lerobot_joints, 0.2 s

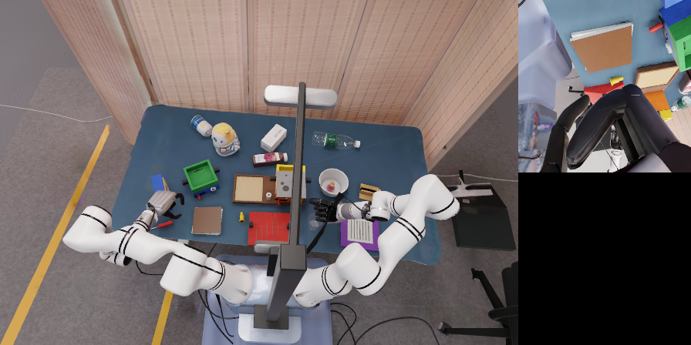R joints 56 -51 4 -110 60 -4 -8, 339 -151 170, 57 82 1, 23 -15 -96, 30, tips -17 92 123, -33 117 147, -32 73 91, -46 74 76, -62 80 65. L joints -22 -52 15 -100 88 71 -10, 291 349 156, 3 -67 -74, 98 -12 14, 36, tips 18 89 121, 41 120 148, 35 74 84, 48 75 70, 64 78 60. Camera -183 38 1301, 49 1 -87, 4 -100 1
{"right_j1.pos": 56.0, "right_j2.pos": -50.8, "right_j3.pos": 3.8, "right_j4.pos": -110.2, "right_j5.pos": 60.4, "right_j6.pos": -4.4, "right_j7.pos": -7.7, "right_grip.pos": 31, "right_thumb_x.pos": -17.0, "right_thumb_y.pos": 91.6, "right_thumb_z.pos": 122.6, "right_index_x.pos": -32.6, "right_index_y.pos": 116.7, "right_index_z.pos": 147.0, "right_middle_x.pos": -32.2, "right_middle_y.pos": 73.4, "right_middle_z.pos": 90.8, "right_ring_x.pos": -45.9, "right_ring_y.pos": 74.1, "right_ring_z.pos": 76.3, "right_little_x.pos": -62.1, "right_little_y.pos": 79.9, "right_little_z.pos": 65.5, "left_j1.pos": -21.9, "left_j2.pos": -52.1, "left_j3.pos": 15.4, "left_j4.pos": -99.7, "left_j5.pos": 88.5, "left_j6.pos": 70.8, "left_j7.pos": -10.3, "left_grip.pos": 38, "left_thumb_x.pos": 17.9, "left_thumb_y.pos": 88.5, "left_thumb_z.pos": 120.8, "left_index_x.pos": 41.5, "left_index_y.pos": 120.1, "left_index_z.pos": 147.6, "left_middle_x.pos": 35.4, "left_middle_y.pos": 74.1, "left_middle_z.pos": 84.2, "left_ring_x.pos": 48.4, "left_ring_y.pos": 75.4, "left_ring_z.pos": 69.9, "left_little_x.pos": 64.3, "left_little_y.pos": 78.5, "left_little_z.pos": 60.0}

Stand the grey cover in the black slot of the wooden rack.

{"right_j1.pos": 66.7, "right_j2.pos": -59.0, "right_j3.pos": -15.2, "right_j4.pos": -99.8, "right_j5.pos": 59.9, "right_j6.pos": -24.4, "right_j7.pos": 12.8, "right_grip.pos": 29, "right_thumb_x.pos": -17.0, "right_thumb_y.pos": 91.6, "right_thumb_z.pos": 122.6, "right_index_x.pos": -32.6, "right_index_y.pos": 116.7, "right_index_z.pos": 147.1, "right_middle_x.pos": -32.2, "right_middle_y.pos": 73.4, "right_middle_z.pos": 90.8, "right_ring_x.pos": -45.9, "right_ring_y.pos": 74.1, "right_ring_z.pos": 76.3, "right_little_x.pos": -62.1, "right_little_y.pos": 79.9, "right_little_z.pos": 65.5, "left_j1.pos": -21.9, "left_j2.pos": -52.1, "left_j3.pos": 15.4, "left_j4.pos": -99.7, "left_j5.pos": 88.5, "left_j6.pos": 70.8, "left_j7.pos": -10.3, "left_grip.pos": 45, "left_thumb_x.pos": 17.9, "left_thumb_y.pos": 88.6, "left_thumb_z.pos": 120.7, "left_index_x.pos": 41.5, "left_index_y.pos": 119.7, "left_index_z.pos": 147.5, "left_middle_x.pos": 35.4, "left_middle_y.pos": 74.1, "left_middle_z.pos": 84.2, "left_ring_x.pos": 48.4, "left_ring_y.pos": 75.4, "left_ring_z.pos": 69.9, "left_little_x.pos": 64.3, "left_little_y.pos": 78.5, "left_little_z.pos": 60.0}
